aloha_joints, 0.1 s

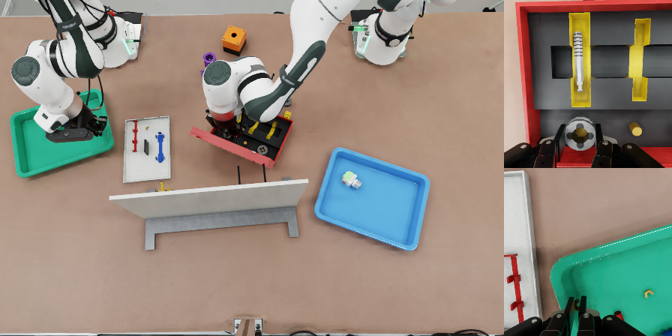R joints -9 -4 13 -159 4 155 -4, 376 -502 71, -2 0 -100, 8 -100 0, 10. L joints -45 44 -16 -92 14 134 138, 367 -62 33, 0 0 -100, 42 91 0, 36. Camera 850 35 1043, -33 -1 -94, 0 100 -1
[-0.789, 0.769, -0.279, -1.611, 0.252, 2.344, 2.412, 0.40, -0.163, -0.066, 0.228, -2.775, 0.078, 2.704, -0.073, 0.12]

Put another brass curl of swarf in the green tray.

[-0.778, 0.771, -0.291, -1.617, 0.267, 2.348, 2.462, 0.00, -0.222, 0.001, 0.163, -2.766, 0.052, 2.771, -0.188, 0.00]
